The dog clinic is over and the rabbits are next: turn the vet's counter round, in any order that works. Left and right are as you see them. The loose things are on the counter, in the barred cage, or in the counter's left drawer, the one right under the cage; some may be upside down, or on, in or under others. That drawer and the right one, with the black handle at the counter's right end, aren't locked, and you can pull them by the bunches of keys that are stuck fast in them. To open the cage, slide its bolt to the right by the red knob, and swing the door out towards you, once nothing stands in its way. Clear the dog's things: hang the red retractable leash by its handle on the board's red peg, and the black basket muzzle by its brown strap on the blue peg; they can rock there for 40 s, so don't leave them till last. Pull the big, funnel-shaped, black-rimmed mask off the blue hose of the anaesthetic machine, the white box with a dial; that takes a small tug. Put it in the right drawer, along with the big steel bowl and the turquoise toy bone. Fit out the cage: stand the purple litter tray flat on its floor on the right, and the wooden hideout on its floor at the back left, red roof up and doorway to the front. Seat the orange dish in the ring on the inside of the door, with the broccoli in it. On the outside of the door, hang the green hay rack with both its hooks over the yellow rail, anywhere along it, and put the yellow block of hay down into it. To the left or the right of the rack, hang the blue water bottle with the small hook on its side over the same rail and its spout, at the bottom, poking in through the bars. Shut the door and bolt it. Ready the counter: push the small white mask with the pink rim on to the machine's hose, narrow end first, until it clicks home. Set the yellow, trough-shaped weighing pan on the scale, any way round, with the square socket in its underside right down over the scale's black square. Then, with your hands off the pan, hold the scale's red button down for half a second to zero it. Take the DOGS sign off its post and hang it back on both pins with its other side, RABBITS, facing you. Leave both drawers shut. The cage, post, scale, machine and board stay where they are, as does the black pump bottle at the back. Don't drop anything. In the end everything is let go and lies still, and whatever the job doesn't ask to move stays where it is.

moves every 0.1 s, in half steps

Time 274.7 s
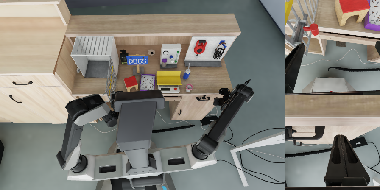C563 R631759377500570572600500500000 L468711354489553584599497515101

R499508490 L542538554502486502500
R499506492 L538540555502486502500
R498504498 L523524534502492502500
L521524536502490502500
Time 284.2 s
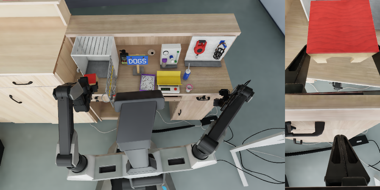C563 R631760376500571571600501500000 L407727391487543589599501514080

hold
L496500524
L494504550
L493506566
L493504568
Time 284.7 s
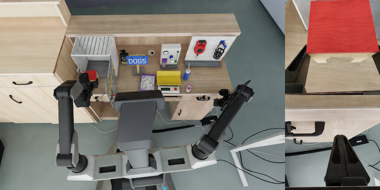C563 R631760376500571571600501500000 L406728400487543589599501514080

L493506568
L493504568
L493504568
L493504568
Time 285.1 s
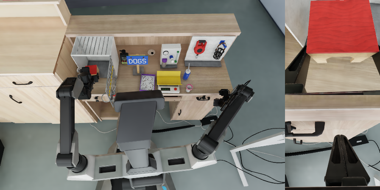C563 R631760376500571571600501500000 L405730413487543589599501514080

L493504568
L493504568
L495504566
L493504560
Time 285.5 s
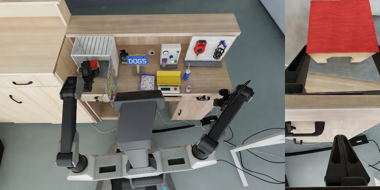C563 R631760376500571571600501500000 L404731426487543589599501514080

L495502542
L495502534
L495504532
L496504526
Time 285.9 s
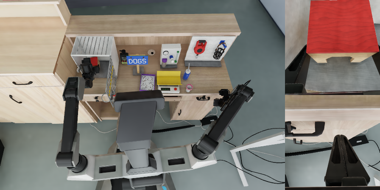C563 R631760376500571571600501500000 L404732432487543589599501514080

L496502522
L496502520
L497502518
L497500510
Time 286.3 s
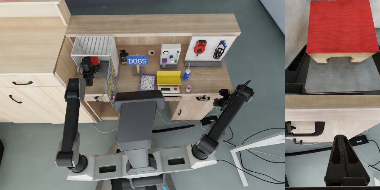C563 R631760376500571571600501500000 L403733436487543589599501514080

L497502510
L497502514
L497502516
L495502512
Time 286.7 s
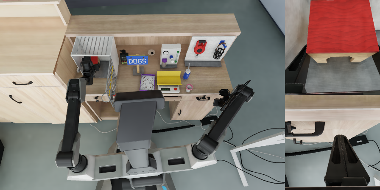C563 R631760376500571571600501500000 L403734438487543589599501514080

L497500508
hold
hold
hold
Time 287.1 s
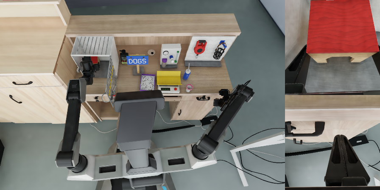C563 R631760376500571571600501500000 L402734438487542590599501514080

hold
L500500500500500500514
L500500500500500500510
L500500500500500500507
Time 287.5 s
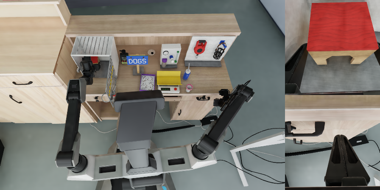C563 R631760376500571571600501500000 L402734439487542590599501514090

hold
hold
hold
L501492482
L505484466
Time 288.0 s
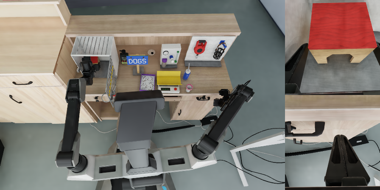C563 R631760376500571571600501500000 L402732437487542590599501514090

L508476446
L511472435
L508484452
L512478451
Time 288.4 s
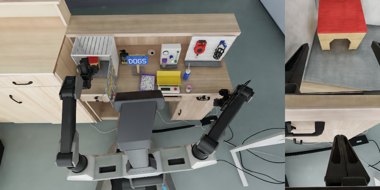C563 R631760376500571571600501500000 L403727427486541590599501515090

L517468437498500498500
L538446433495504490460
L553422442495506482460
L564408447496508480460
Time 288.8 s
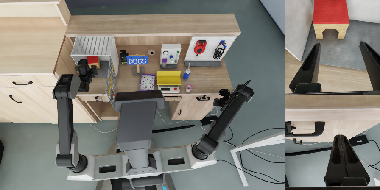C563 R631760376500571571600501500000 L409715416492544589599493513049

L566408447494508477467
L567414439494508479480
L563416435495508484493
L561414435505512492500
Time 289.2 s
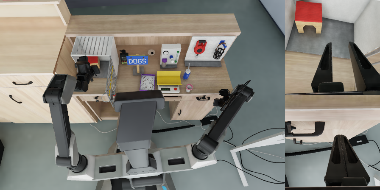C563 R631760376500571571600501500000 L421698404502546589598481508023

L559410437512514501500
L557412438519514512500
L557410442526512520500
L560440447517508515500
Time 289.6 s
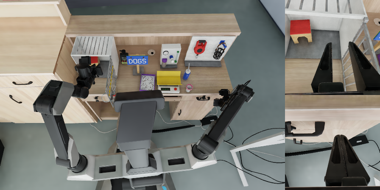C563 R631760376500571571600501500000 L430682395506535593599489498023

L564468453505502510500
L566478457501500510500
L549490470500502506500
L549502470496500506500
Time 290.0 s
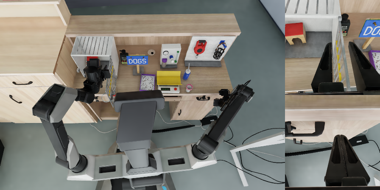C563 R631760376500571571600501500000 L443676387504532595600495498023

L555512464489494507500
L571512460487496507500
L554504472494500505500
L554514482496500504500
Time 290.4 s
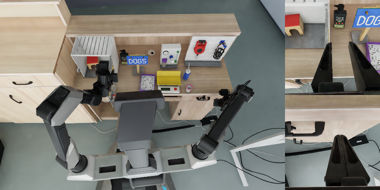C563 R631760376500571571600501500000 L453677381499538593600500502023

L560528483494498505500
L570540480491500507500
L551528484494502505500
L544536498
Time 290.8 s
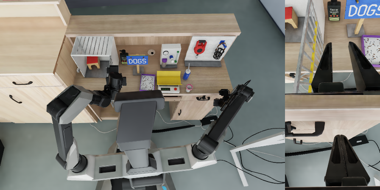C563 R631760376500571571600501500000 L463683378497541591600503502023

L546550508496502500500
L551564510494504502500
L536546505
L534544505498502500500
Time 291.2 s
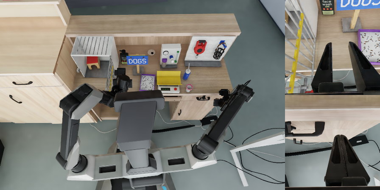C563 R631760376500571571600501500000 L470692380498544590600504500023

L535552509498502498500
L543566510496504500500
L530552504
L530548500498504498500
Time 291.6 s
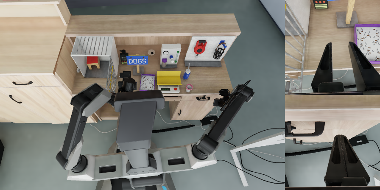C563 R631760376500571571600501500000 L476702382499545589600504499023

L534556501498504496500
L538570501496504500500
L528556498494504502500
L526552496
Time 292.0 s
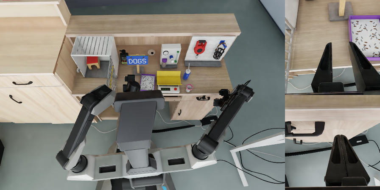C563 R631760376500571571600501500000 L481713383502547588600504496023

L528556496498504498500
L531566492
L523558492496502500500
L521542494496502500500
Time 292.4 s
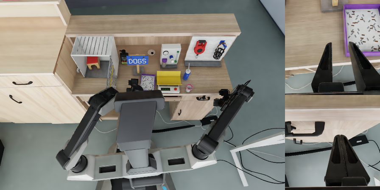C563 R631760376500571571600501500000 L486724382503549587600503495023

L517534493
L515532493
L513530493498502498500
L511524493
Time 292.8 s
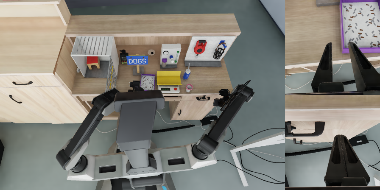C563 R631760376500571571600501500000 L488729382504549587600502494023

L508518495
L508516495
L508518495
L508518495498502500500
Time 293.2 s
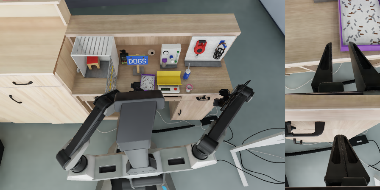C563 R631760376500571571600501500000 L489732381505549587600502493023

L508512495
L506508496
L504504496
L502502496
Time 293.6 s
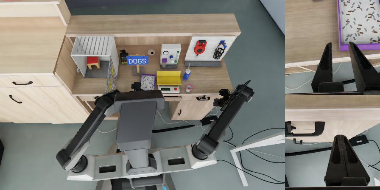C563 R631760376500571571600501500000 L490733381505550587600502493023

L502502496
L502502496
L502502496
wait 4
L504518524
L510536549
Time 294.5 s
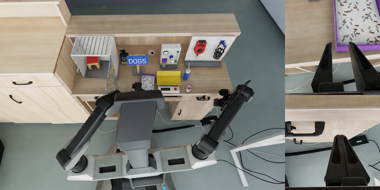C563 R631760376500571571600501500000 L492734383507550587600501491023

L505530539
L496528544
L501530556498502502500
L502518546
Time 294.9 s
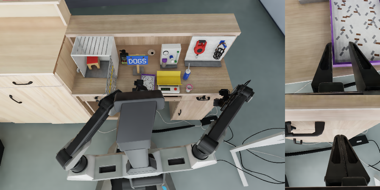C563 R631760376500571571600501500000 L494740390508550586599501490023

L493518534
L499518532
L500510524502498500477
L497504510502498500477
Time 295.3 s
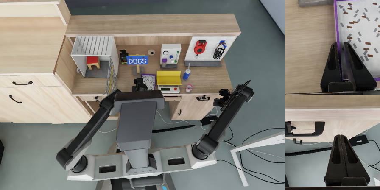C563 R631760376500571571600501500000 L493743396507550586600501491006

L498500502500500502491
hold
hold
hold
L491480507
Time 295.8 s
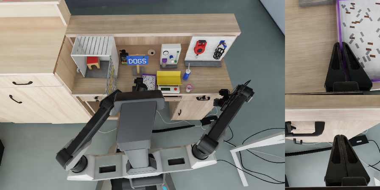C563 R631760376500571571600501500000 L493743396507550586600501491003

L487458513
L489440511
L495426510
L502424506
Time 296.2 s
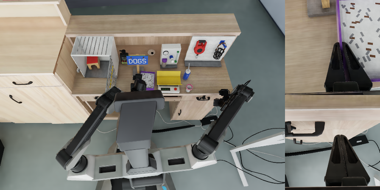C563 R631760376500571571600501500000 L491734397506552585600503491003

L500426504
L500452502
L500476504
L500494500
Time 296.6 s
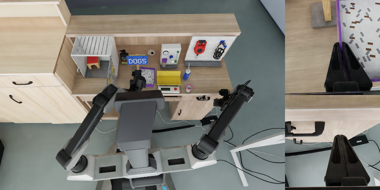C563 R631760376500571571600501500000 L491726398506551586600502491003

hold
hold
L502494502
L502494502
L485466493502496498498
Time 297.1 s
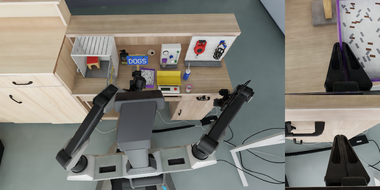C563 R631760376500571571600501500000 L490727397506552585600503492003

L467438485502494498498
L451410480502492496498
L442400475502490494498
L438400473502490494498
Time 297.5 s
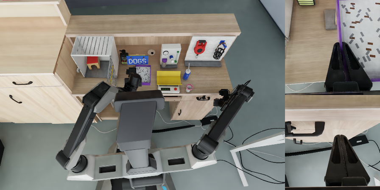C563 R631760376500571571600501500000 L482710392503550586600500496003

L436404471502490494498
L432404474504488494498
L434404475505488492498
L436402477507490489498
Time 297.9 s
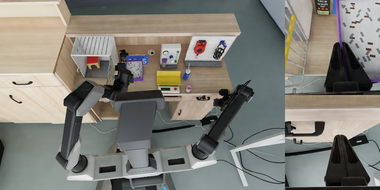C563 R631760376500571571600501500000 L470691387500548588600495503003

L435400479509490489498
L425410484507490489498
L417420489507494489498
L412452499505498490498
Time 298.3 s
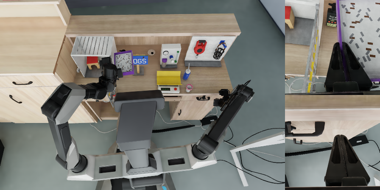C563 R631760376500571571600501500000 L456674384500543590599486507003

L415478503502500494498
L417490505502502498498
L448498504
L447502506502502500498
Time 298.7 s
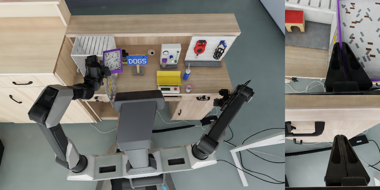C563 R631760376500571571600501500000 L443673385502542591599484505003

L441510509504510500498
L421516510504508502498
L441512507
L446512502502504502498
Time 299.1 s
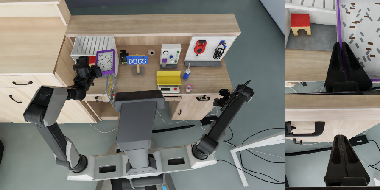C563 R631760376500571571600501500000 L432675387507540591599485499003

L440514499506510504498
L418520497505508506498
L444516497
L454530500500500504498
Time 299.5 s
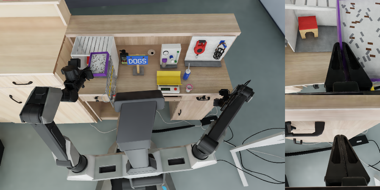C563 R631760376500571571600501500000 L421677386510538592599488494003

L454544502502504506498
L442558501499504508498
L452574504493500507498
L471578508492498505498
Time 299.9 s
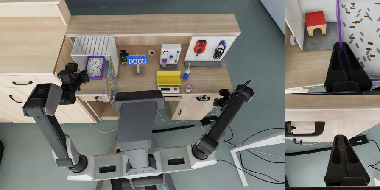C563 R631760376500571571600501500000 L412688388511538592599493491003

L483580511492498505498
L492550505494498504498
L498552504494498502498
L501560508494496504498
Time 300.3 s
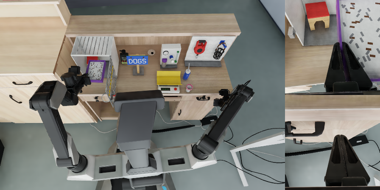C563 R631760376500571571600501500000 L411698389508541591600495493003

L503582508490494505498
L506558504492498503498
L508552503494498504498
L506556504496496506498
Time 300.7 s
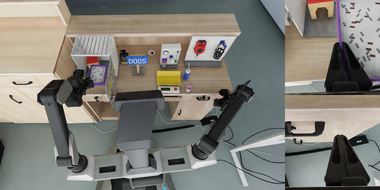C563 R631760376500571571600501500000 L411709390504545589600497497003

L510576501492496505498
L508556499492498503498
L509546511
L508544525500500502498
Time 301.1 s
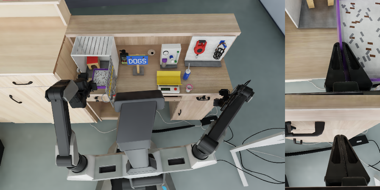C563 R631760376500571571600501500000 L413721392501549587600500499003

L510552529
L510548529
L510536531
L508528527
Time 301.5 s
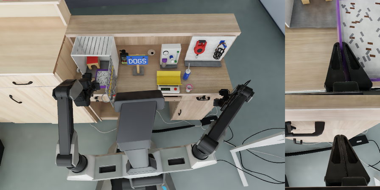C563 R631760376500571571600501500000 L414730397501550587600501499003

L506524521
L503516510
L501512510
L503512510
